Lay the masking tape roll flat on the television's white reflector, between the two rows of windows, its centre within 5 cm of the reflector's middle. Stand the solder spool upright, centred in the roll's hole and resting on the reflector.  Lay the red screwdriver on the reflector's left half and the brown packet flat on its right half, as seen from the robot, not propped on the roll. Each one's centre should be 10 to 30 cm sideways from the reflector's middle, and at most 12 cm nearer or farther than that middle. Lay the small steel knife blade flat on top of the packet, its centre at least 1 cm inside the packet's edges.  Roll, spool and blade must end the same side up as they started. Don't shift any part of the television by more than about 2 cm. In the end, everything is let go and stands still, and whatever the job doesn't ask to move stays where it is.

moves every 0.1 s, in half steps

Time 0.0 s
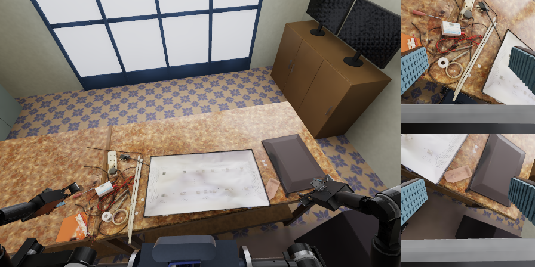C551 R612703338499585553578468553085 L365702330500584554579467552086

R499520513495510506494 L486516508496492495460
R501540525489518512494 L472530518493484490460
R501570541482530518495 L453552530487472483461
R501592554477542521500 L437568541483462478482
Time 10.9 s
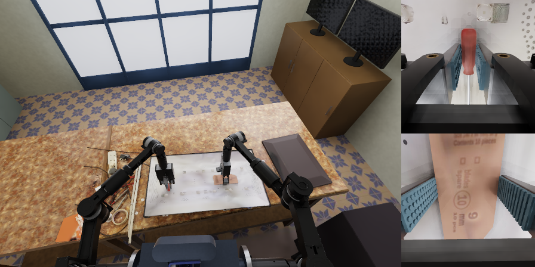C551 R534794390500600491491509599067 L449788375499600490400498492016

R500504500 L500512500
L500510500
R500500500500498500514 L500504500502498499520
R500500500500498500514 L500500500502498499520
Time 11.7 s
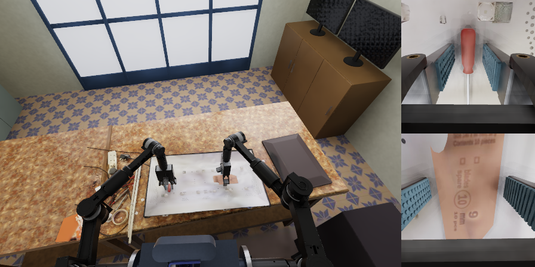C551 R534794390500600491491509599079 L449790375499600491400498491034

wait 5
R499476502 L499476502
R499454504 L497450505
R507424504502502501500 L472430525506500500472
R516400504502504501500 L446420543510500499472
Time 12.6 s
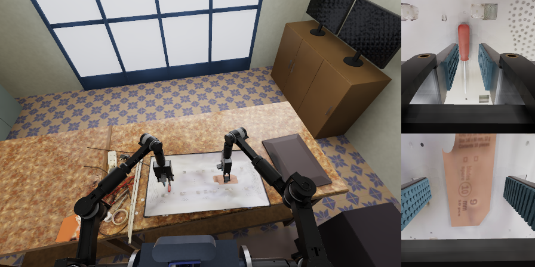C551 R535783390499600492492508599079 L445779378499600493400499492014

R543398492502514501500 L415450558515500500483
R569406478504522501500 L393480568521498502500
R590426466506526500500 L381490572521496502506
R605442459507530502500 L383494569521498500505
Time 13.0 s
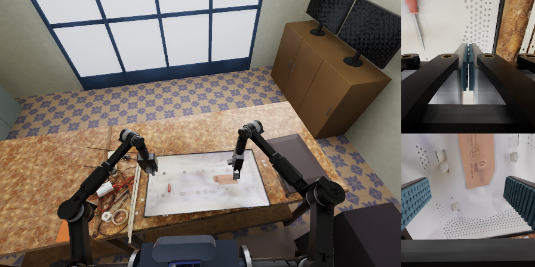C551 R550765385498600495509505599079 L423773393498600508400499491001

R613446459507532504500 L384496569521498500505
R613448459507534504500 L384494569521498502505
R609450458506532505500 L385496571521498502505
R607450459506532505500 L385500571521498500505
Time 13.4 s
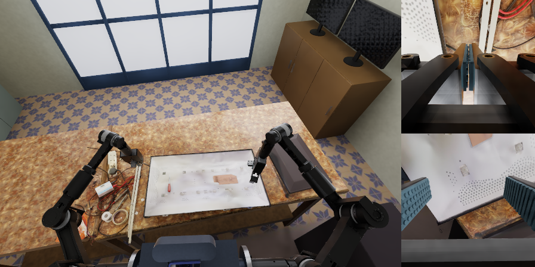C551 R573754375494600501532501595079 L398772409497597524400499491001

R590456466505528503500 L398526571519498501505
R575464470503522503500 L410552570515498500505
R550476479501516504500 L443568556510498499505
R532484487502510501500 L476576540504500501505
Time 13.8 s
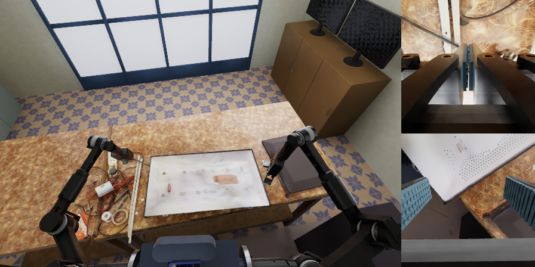C551 R587747370493600504546500589079 L381783422497594534401500490001

R515492494 L488558524500500500505
R504498499 L498538515500498500505
L502518508500500500505
L501504502500500500505
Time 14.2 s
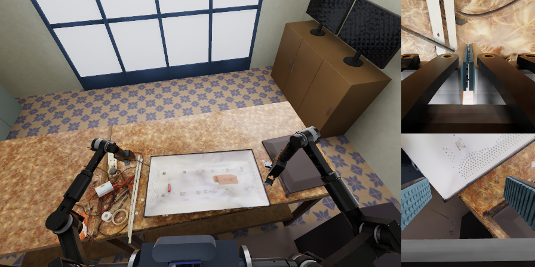C551 R588746369492600505547500588079 L381791425497594534400500490001

L500500500500500500505
L500500500500500500505
L500500500500500500505
L504516491500500500505
L509532481500500500505
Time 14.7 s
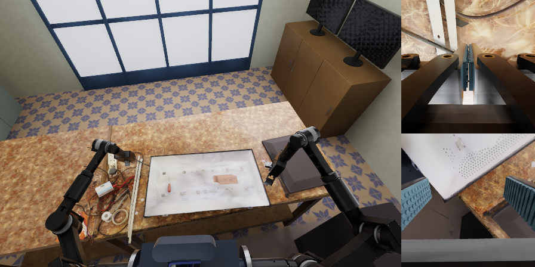C551 R588746369492600505547500588079 L382793424497594534400500490001

L506534486500500500505
L502530493500500500505
L501524498500500500505
L500518500500500500505
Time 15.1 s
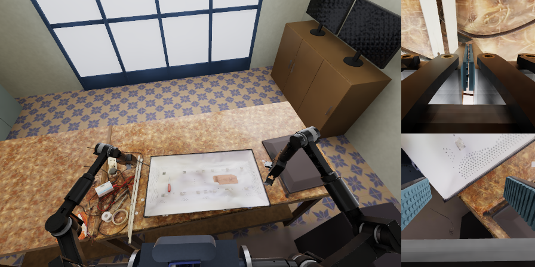C551 R588746369492600505547500588079 L383799422497594534400500490001

L500512500500500500505
L500508500500500500505
L500504500500500500505
L500502500500500500505
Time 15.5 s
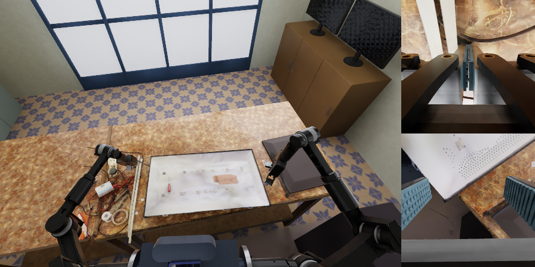C551 R588746369492600505547500588079 L383800422497594534400500490001

L500500500500500500505
L500500500500500500505
L500502500500500500505
L500504500500500500505
L500506500500500500505
L500500500500500500505
L500500500500500500505
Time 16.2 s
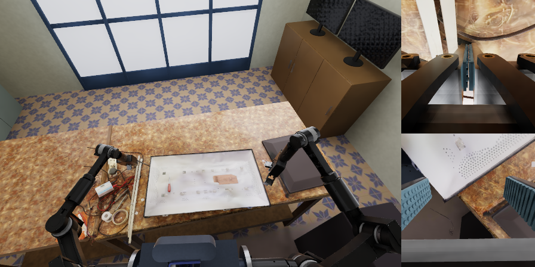C551 R588746369492600505547500588079 L383800423497594534400500490001

L500500500500500500505
L500498500500500500505
L499498498500500500505
L500496500500500500505
L500498500500500500505
L500498500500500500505
L500500500500500500505
L500502500500500500505
L500502500500500500505
L498500501500500500505
L496500499498500501505
L491502498498500501505
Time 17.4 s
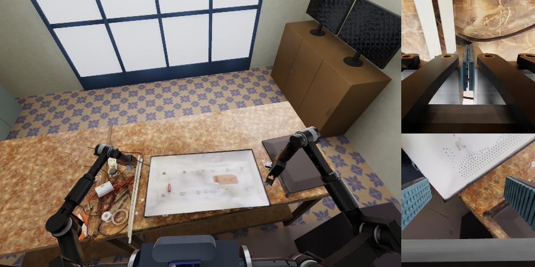C551 R588746369492600505547500588079 L382800422497594534400500490001

L485502500500500500505
L482500501500502500505
L479500500500506500505
L478500502500520500505
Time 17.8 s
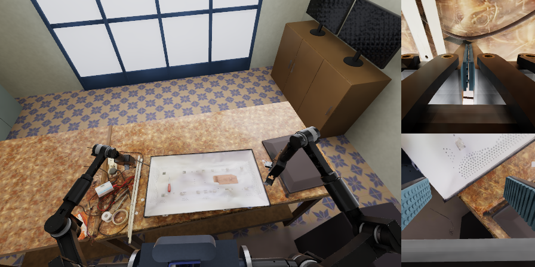C551 R588746369492600505547500588079 L379800422498594534400499496001

L476500505500532500505
L477500507500538500505
L479502506499544498505
L479502506499538498505
